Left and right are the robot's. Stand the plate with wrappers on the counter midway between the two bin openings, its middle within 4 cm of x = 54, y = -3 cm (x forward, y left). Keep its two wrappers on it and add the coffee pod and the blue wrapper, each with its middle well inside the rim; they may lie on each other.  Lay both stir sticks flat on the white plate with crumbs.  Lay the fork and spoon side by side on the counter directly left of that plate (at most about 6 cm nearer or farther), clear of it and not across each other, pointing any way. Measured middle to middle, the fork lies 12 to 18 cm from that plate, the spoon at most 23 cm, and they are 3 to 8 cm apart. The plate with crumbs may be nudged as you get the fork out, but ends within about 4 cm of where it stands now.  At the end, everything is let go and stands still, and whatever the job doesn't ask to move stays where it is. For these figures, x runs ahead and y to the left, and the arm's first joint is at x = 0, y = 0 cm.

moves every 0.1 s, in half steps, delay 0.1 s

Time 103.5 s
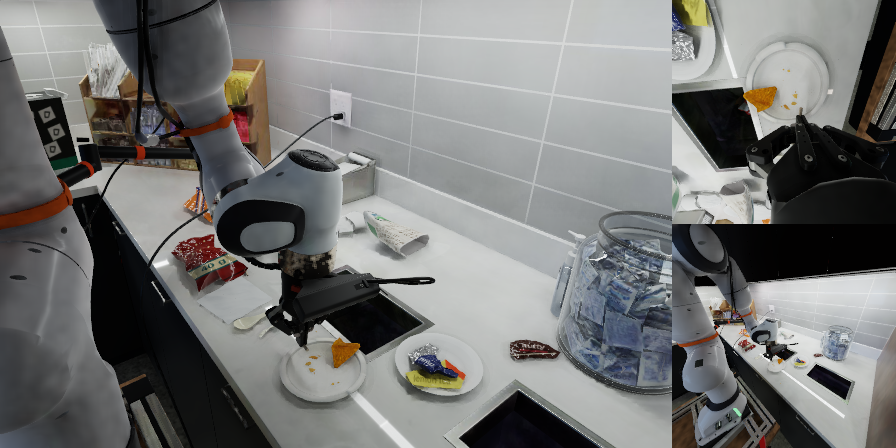C526 R486633397491599511414498449004e441478344

R521500429501492496496
R518510444502492498496
R512514457502494498496
R511520472501494496496
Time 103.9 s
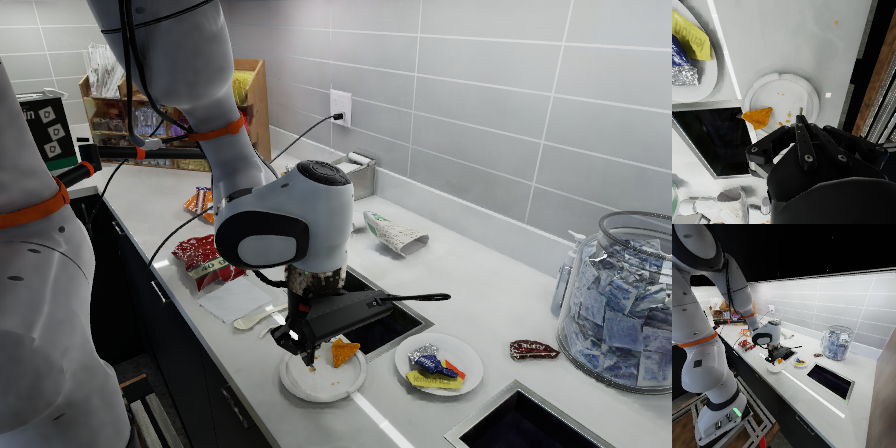C526 R489634388491599511415498447004e440478343

R509524484501496496496
R508528490501496496496
R507524493
R507524495
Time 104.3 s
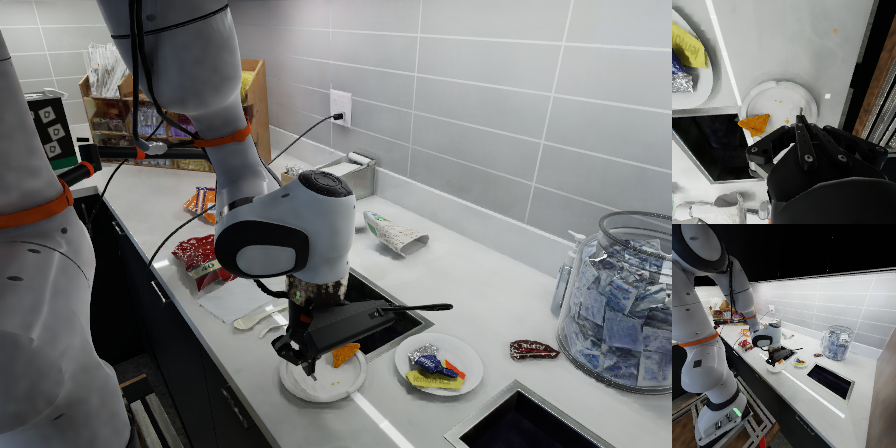C526 R489638387491599510416498446004e443478344

R510522498
R510522500503496495496
R511520502503496495496
R511514504503496495496
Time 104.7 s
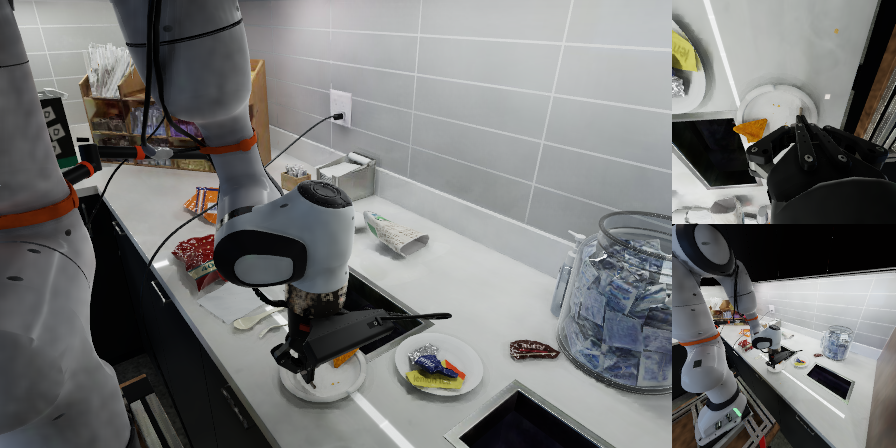C526 R489640385491599510416498446004e447479345

R511508506
R512504508
R511502506
R511500506
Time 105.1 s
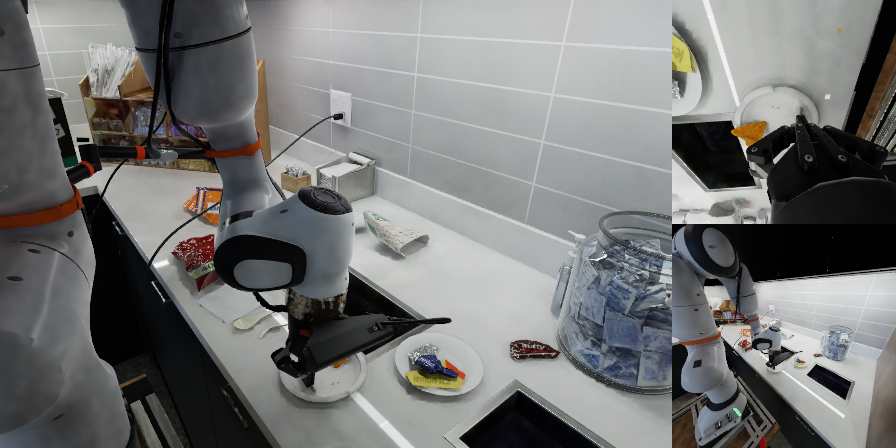C526 R489642386491599510416498446004e449480346

R509500506
R509500506
R509500506
R509500506
R509500506
R507500505
R505500503
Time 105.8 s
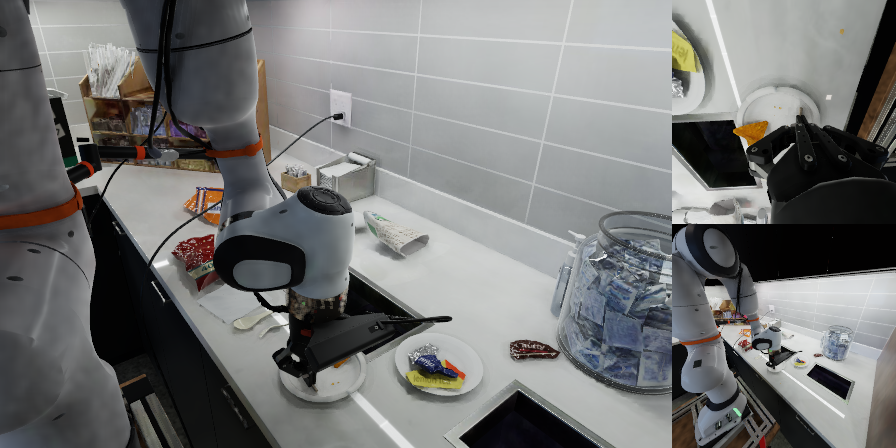C526 R490642386492599511416500445004e449480346

hold
hold
hold
R502500502500500500514
